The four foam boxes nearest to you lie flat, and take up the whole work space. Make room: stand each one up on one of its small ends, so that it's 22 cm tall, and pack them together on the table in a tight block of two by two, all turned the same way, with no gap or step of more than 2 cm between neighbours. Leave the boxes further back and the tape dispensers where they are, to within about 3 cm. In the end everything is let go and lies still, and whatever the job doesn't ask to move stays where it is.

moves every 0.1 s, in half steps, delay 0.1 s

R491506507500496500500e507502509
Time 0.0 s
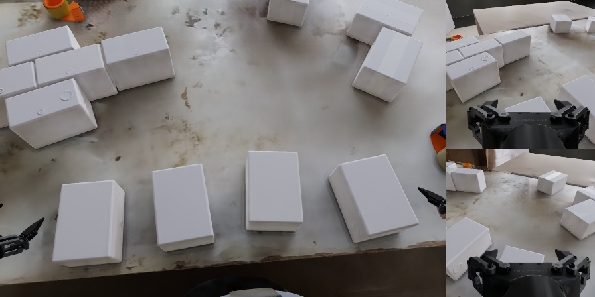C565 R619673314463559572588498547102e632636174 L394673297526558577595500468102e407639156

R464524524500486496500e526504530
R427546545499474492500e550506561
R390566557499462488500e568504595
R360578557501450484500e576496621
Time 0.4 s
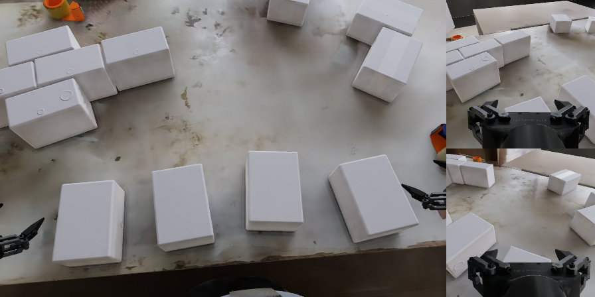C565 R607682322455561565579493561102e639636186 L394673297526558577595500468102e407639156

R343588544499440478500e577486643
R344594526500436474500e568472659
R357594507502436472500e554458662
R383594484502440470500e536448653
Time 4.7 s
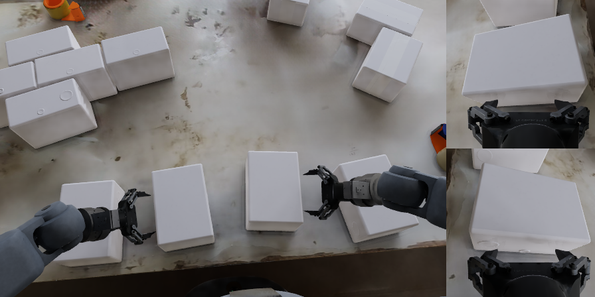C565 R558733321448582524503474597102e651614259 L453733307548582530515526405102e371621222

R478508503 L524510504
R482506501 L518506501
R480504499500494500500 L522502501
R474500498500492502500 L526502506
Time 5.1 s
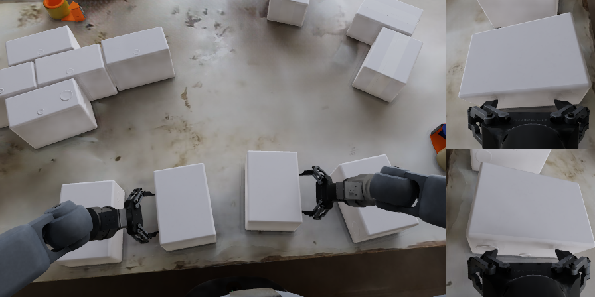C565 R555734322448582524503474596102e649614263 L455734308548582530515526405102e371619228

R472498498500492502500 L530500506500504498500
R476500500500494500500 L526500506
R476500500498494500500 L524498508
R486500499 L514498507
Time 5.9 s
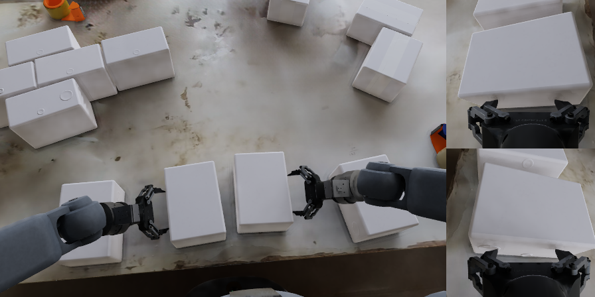C565 R547734322446582519495474596102e645612272 L463734311549582529514525404102e373616240

R486500501500496502500 L518498505
R486500499 L514498507
R488500499500496500500 L512498505
R490500499 L512498505502502500500
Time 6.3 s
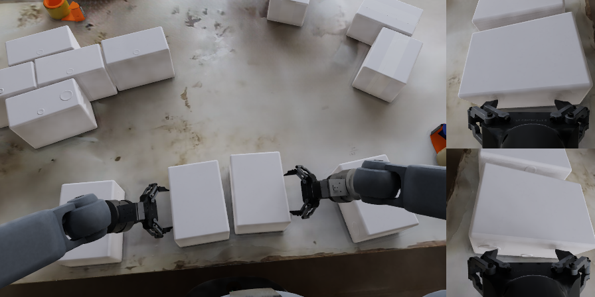C565 R545734322445582518493474596102e644612274 L465734311549582529513525404102e373615243

R490500501 L512498505
R490500501498498502500 L514498505
R492500499 L510496505
R494502502496504502500 L510498505496496496500
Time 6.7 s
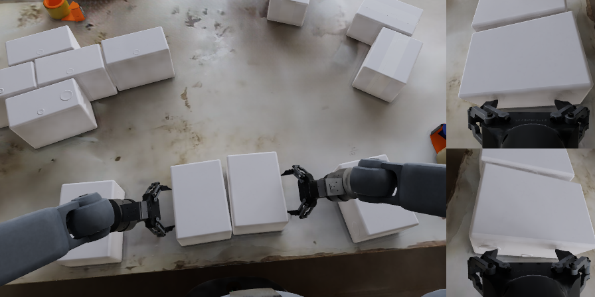C565 R543734322445582517491474596102e643612276 L467734312549582529513526404102e374615245

R492504501492508503500 L510502505492488493500
R492506501490510503500 L507504509492486493500
R492504501492508503500 L508500507494492496500
R490500499492510503500 L512496505492490495500
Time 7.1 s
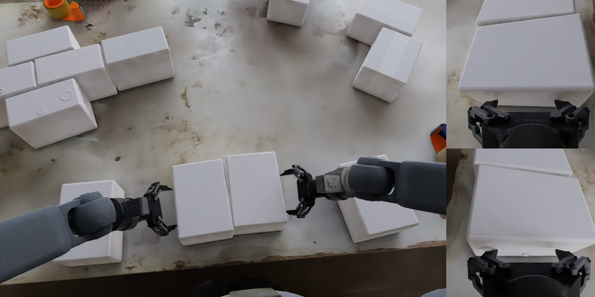C565 R542735322445582516497479598103e642613277 L467735313549582528521520404102e374615247

R486498497488516503500 L516496505490484493500
R482496497490516505500 L520494503493484491500
R480492495496506506500 L520490501496494494500
R480490495498500506500 L522486501500500494500
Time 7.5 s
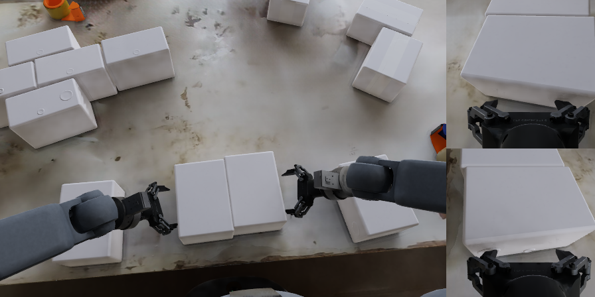C565 R543736322447583516507485599103e642614278 L467737313547583528531514406102e375616248

R478490493500498506500 L524486500502502494500
R478490493500498506500 L524486500502502494500
R478488493500498506500 L524486500502504494500
R478488493500498506500 L524486500502504494500
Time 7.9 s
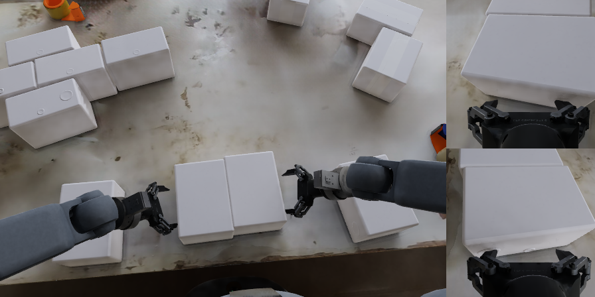C565 R543736323447583516508486599103e642614278 L467737313547584528532514406102e375616248

R478488493500498506500 L524484500500502494500
R478488493500498506500 L524484500500502494500
R478488493500498506500 L524486500502504494500
R478488493500498506500 L524486500502504494500
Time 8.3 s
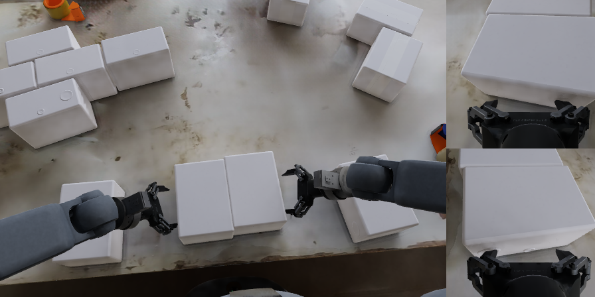C565 R543736323447583516508486599103e642614278 L467737313547584528532514406102e375616248

R478488493500498506500 L524486500502504494500
R478488493500498506500 L524486500500502494500
R478488493500498506500 L524486500500502494500
R476490492500498506500 L526486500502504494500
R474490492500500506500 L530486500502506494500
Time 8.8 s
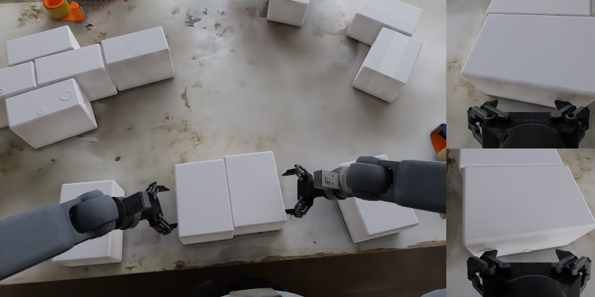C565 R543736323447583516508486599103e642614278 L467737313547584528532514406102e375616249

R476488502500500506500 L529486512502506494500
R473486512500498506500 L527484524502504494500
R474484522500498506500 L526480534503504492500
R474484524499498508500 L526478538503504492500
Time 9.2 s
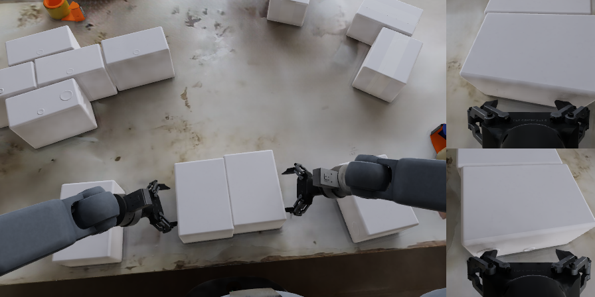C565 R543736325448584517509486599103e641614279 L467737315547584527531513406102e376616251

R474484524499498508500 L526480538505504492500
R474484522500498506500 L528478534505504492500
R474480522502498506500 L528476532503504492500
R474478522502498506500 L528472534503504492500
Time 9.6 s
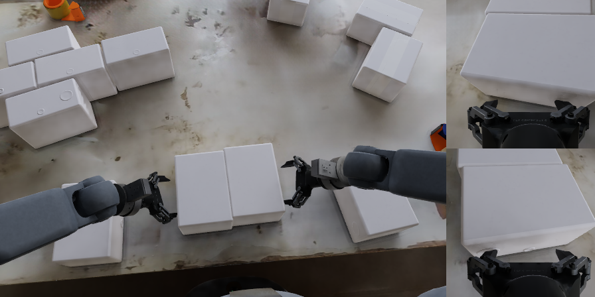C565 R543736330448584517510486599103e640614282 L466737321547584527530514406102e377615255

R474476524499500508500 L528470536503504492500
R474474526499500508500 L526470536502504494500
R474474526502498506500 L528468538504504494500
R474474524502498506500 L528470536505504492500
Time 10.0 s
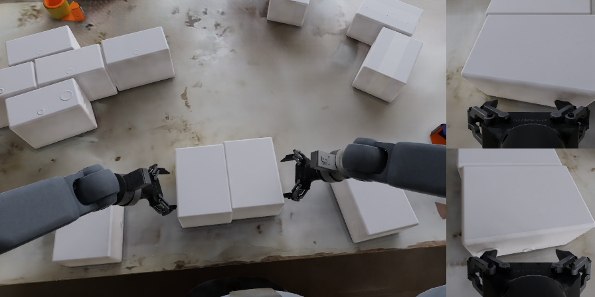C565 R543735335448584517511486599103e638613284 L466735328547584527529513405102e379614259

R474472524502498506500 L528468534503504492500
R474470524502498506500 L528464532503504492500
R474468526502498506500 L528462534505504492500
R476468525500498506500 L528464532505504492500
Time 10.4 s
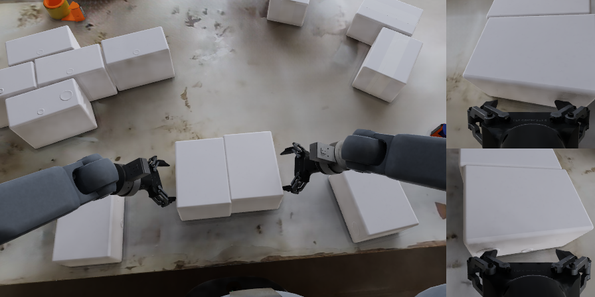C565 R542732340448584517511486598103e637612285 L465733333547584526529513405102e380613261

R476466523500498506500 L528460530502504494500
R476462523502498506500 L528456528502504494500
R475460520502498506500 L528454528504504494500
R475460518502498506500 L527456524503504492500
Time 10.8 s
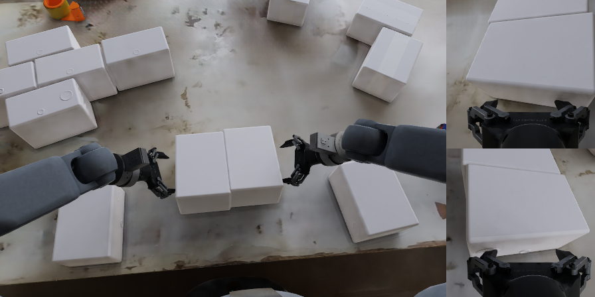C565 R542728344448584517511487598103e636610286 L465729337547584526529514405102e381611262

R475460518502498506500 L527456524503504492500
R475458520502498506500 L526456526504504494500
R475460520502498506500 L529454524504504494500
R475460520502498506500 L529454524502502494500
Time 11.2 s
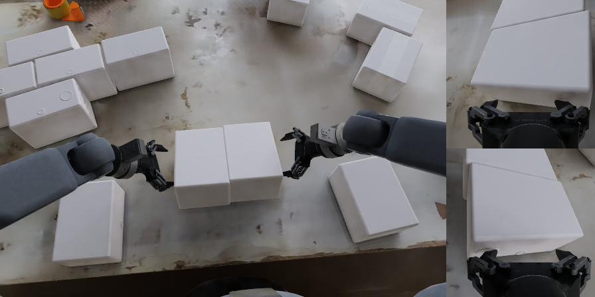C565 R542724347448584518511486598103e636609286 L465725341548584526528514405102e381610263

R475458518500498506500 L527456524503502492500
R475460516500498506500 L529456522503504492500
R475462518502498506500 L527458524502504494500
R475464520502496506500 L528458526502504494500
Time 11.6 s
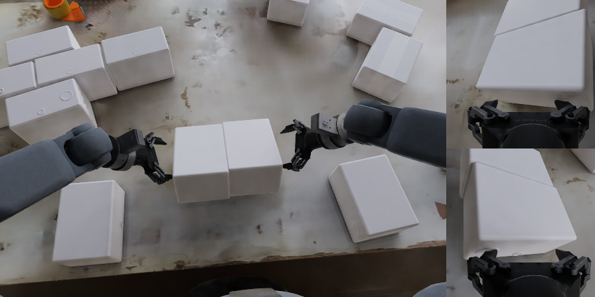C565 R541720351448584518512487598103e635607287 L465721344548584526529513405102e381609263

R474462522502496506500 L526458528502504494500
R474462522502498506500 L526458528502504494500
R474462522502498506500 L524458528504502494500
R475464520500498506500 L524460526505502492500
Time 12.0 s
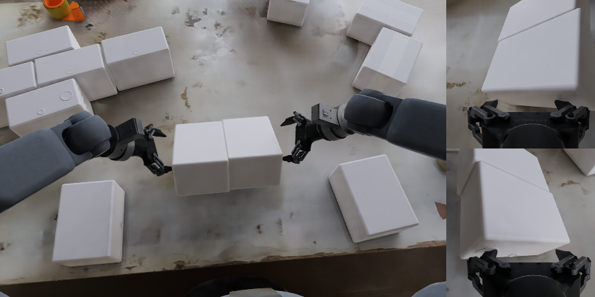C565 R541715356448583518512486598103e633606288 L464716350548584526529514405102e383607265

R474464522500498506500 L526464526503504492500
R474466524502496506500 L526464528502504494500
R474468526502496506500 L526462532502504494500
R474468526502498506500 L526462532502504494500
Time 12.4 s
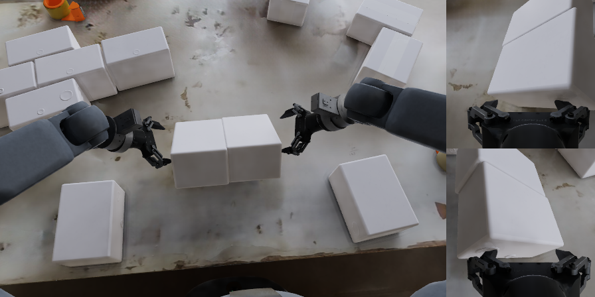C565 R541712361448584517511487598103e631604290 L464713354548584526529513405102e384606267

R474466526502498506500 L524464532502504494500
R474468524502498506500 L526464530504504494500
R474470526502498506500 L526466532504502494500
R474472526500496506500 L526468530503502492500
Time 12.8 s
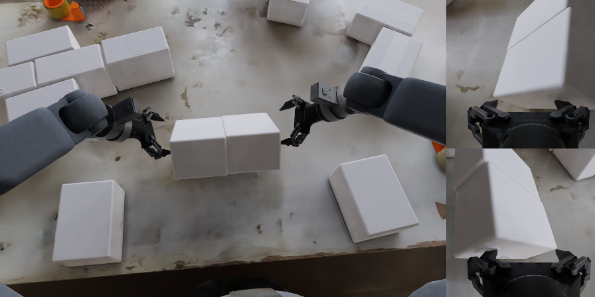C565 R540709366448583518512486598103e629604292 L463710359548584527529514405102e386605270

R474472526500496506500 L526468532503504492500
R474474528502498506500 L524470532502504494500
R474474526502498506500 L524470532502504494500
R474476524500498506500 L524472530502504494500
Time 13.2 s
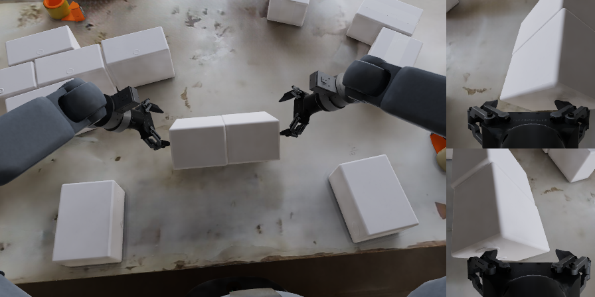C565 R540707371448583518512486598103e627603294 L463708364548584526529514405102e388604273

R474478524500496506500 L524476530502504494500
R474480526502496506500 L526476532502502494500
R474482528502498506500 L526476532502502494500
R474482528500498506500 L524476532502504494500
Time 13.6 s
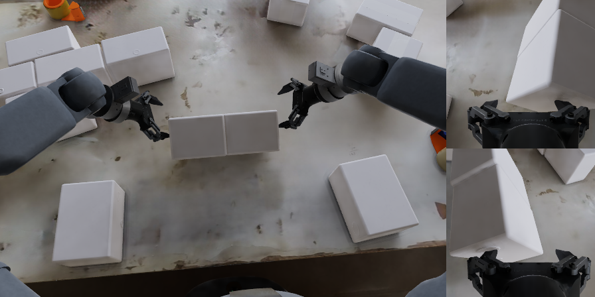C565 R539705377448583518512486598103e624603297 L462707370548584527529514405102e390604276

R474482526500498506500 L524478532502504494500
R474482526500498506500 L524478532502502494500
R474484524500496506500 L526480532502504494500
R474486526502496506500 L526482532502504494500
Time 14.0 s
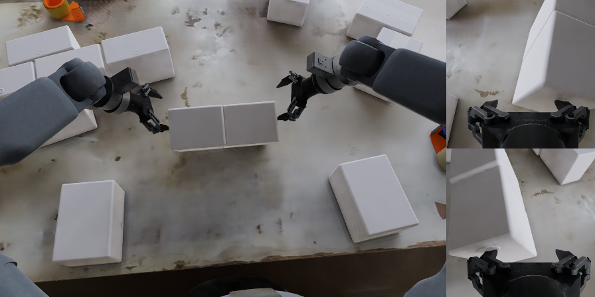C565 R538704382447583518512487598103e620604300 L462706375548584527529514405102e393604280

R476486529 L524482534502504494500
R476488529 L524482532500502494500
R474488528 L524484534502502494500
R474488526 L524484534502502494500
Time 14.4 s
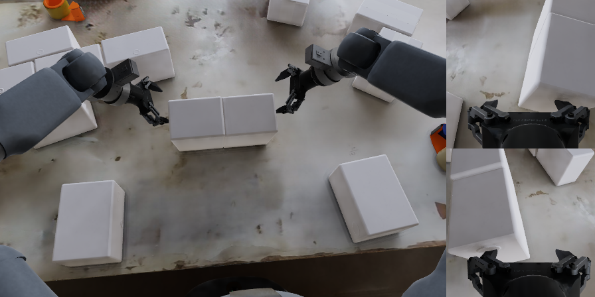C565 R538704388447583518511486598103e616605303 L461706381548584526529514405102e397605284

R474488522 L524484528502504494500
R477490519 L527484524502504494500
R476492523 L524486526502502494500
R474494526 L524490530502502494500
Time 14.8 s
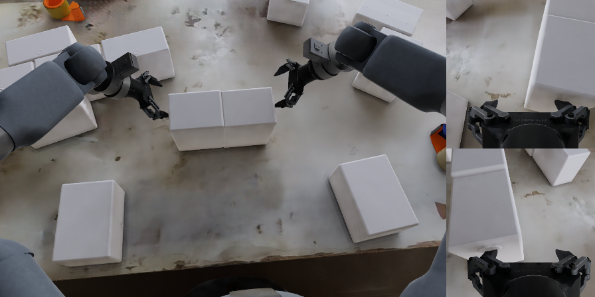C565 R537705394447583518511486598103e612607306 L461706387548583527529514405102e400606287

R474494528 L524490534502504494500
R476494525 L524490532500504494500
R476496525 L524490532500502494500
R476498527 L524492534502502494500
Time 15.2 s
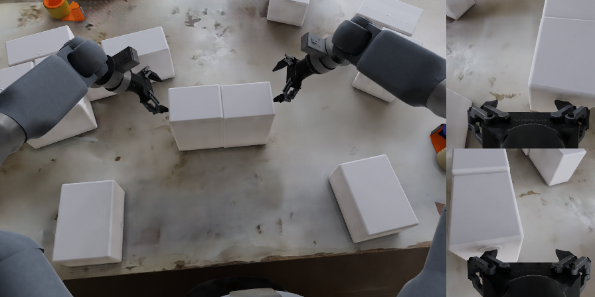C565 R537706399447583518511486598103e608609309 L461707391548584526528513405102e403608291

R477494519 L525490524502502494500
R485496509 L519492511502502494500
R492498501 L514498503502502494500
R496500500 L510502501
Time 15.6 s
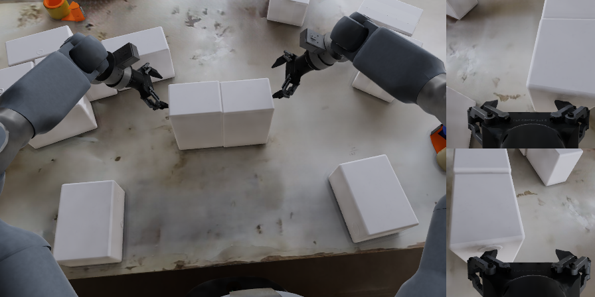C565 R537706402446583518511486598103e605611311 L460708395549583527528514405102e406610293

R498500498 L506508500
R502500498 L502506502
R506500500 L498504502
R512494501 L490492499
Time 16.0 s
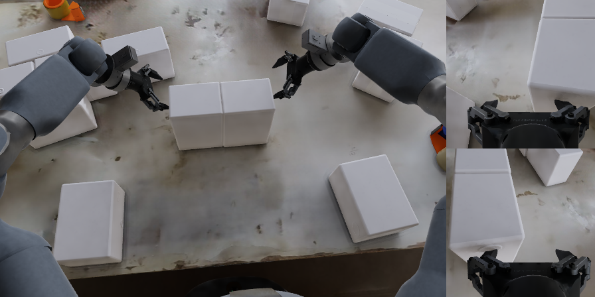C565 R537707402446582517510486598103e605612311 L460710395550582527528514405102e405611293

R518486501 L484482499
R520480503 L480474501
R520476505 L484472501
R520478505 L484472501
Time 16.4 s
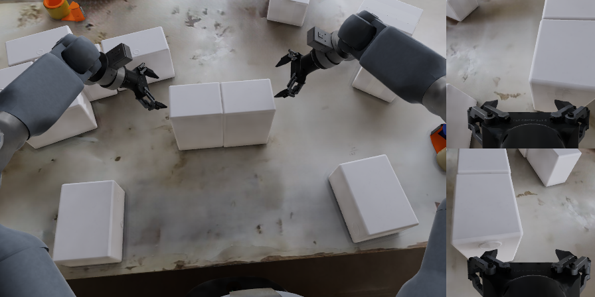C565 R540704402445582517510486599103e607611310 L457707394551582526528513405102e404610292

R520480505 L484474499
R520480505 L482474499
R516484503 L486480499
R512490503 L492490501
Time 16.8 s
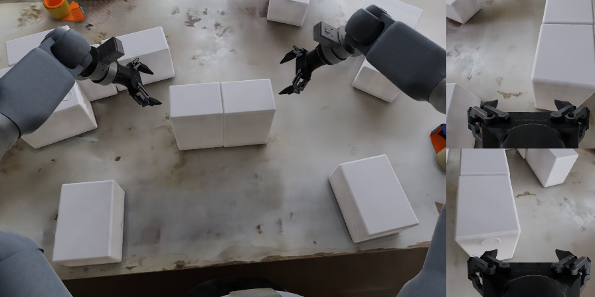C565 R543700402445582517510486599103e608610309 L454701394551582527528514405102e403608290

R506496502 L496500500
R504500500
R504500502
hold
hold
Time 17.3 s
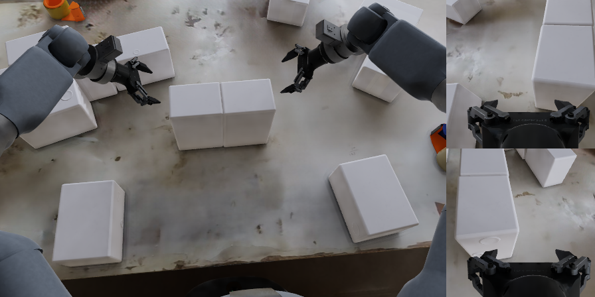C565 R544700403445582517510486598103e608609309 L454701394551582527528514405102e403608290

hold
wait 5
R510500497e508498497
R543500491502500498500e525496486
R588502478502498494500e552494469
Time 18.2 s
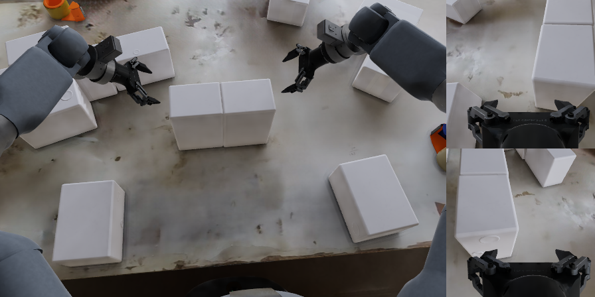C565 R547700402445582517510486598103e612609306 L454701394551582527528514405102e402608290

R625500464504496494500e575496451
R650500448506494494500e593498432
R667504427507494492500e604500413
R675506405507492492500e607504395
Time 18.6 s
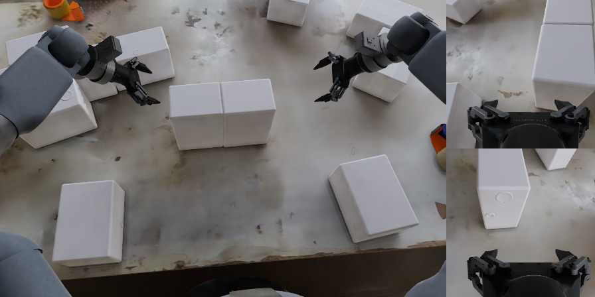C565 R573702394449584518505482598103e625609297 L454701394551582527528514405102e402608290

R672510385504490494500e604512376
R667516369504490494500e597520364
R652522358506490494500e584526353
R630526348506488494500e570532346
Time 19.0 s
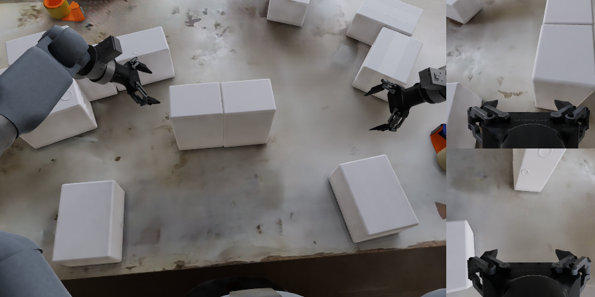C565 R613706366454587518495477597103e646613268 L454701394551582527528514405102e402608290

R608530347504488494500e552540349
R586532353504488496500e535544356
R565530366504488496500e521544367
R548528383504490496500e508542382
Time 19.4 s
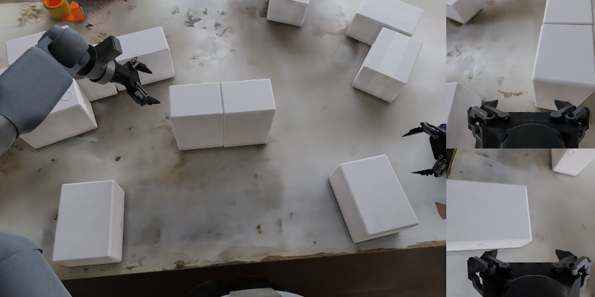C565 R632712339457589516486476596103e654619243 L454701394551582527528514405102e402608290

R532524404504492496500e500536404
R517518431504494498500e497530428
R505508460e497518458
R499502486e499508484
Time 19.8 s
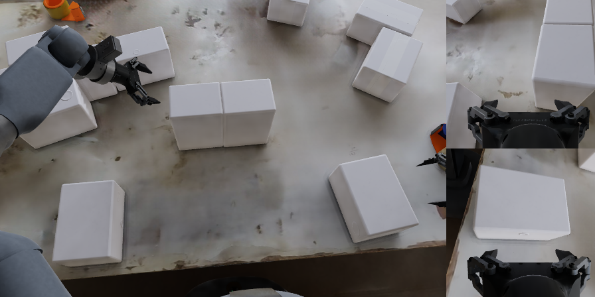C565 R639717321458590516480474595103e655626226 L454701394551582527528514405102e402608290

R496498500
R496498502
hold
hold
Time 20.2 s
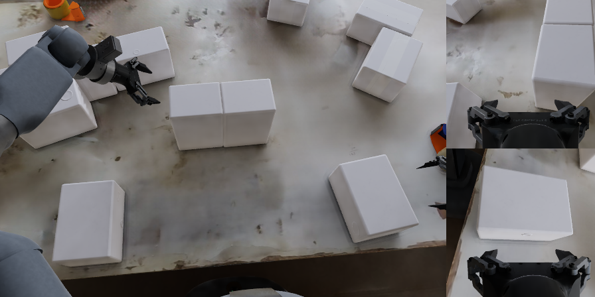C565 R639717320458589516480474594103e655627224 L454701394551582527528514405102e402608289

L492500495e496500496
L471506482500502500500e481504485
L442512462e460508465
L420518443500504500500e441512444
L403522422502506500500e431518425
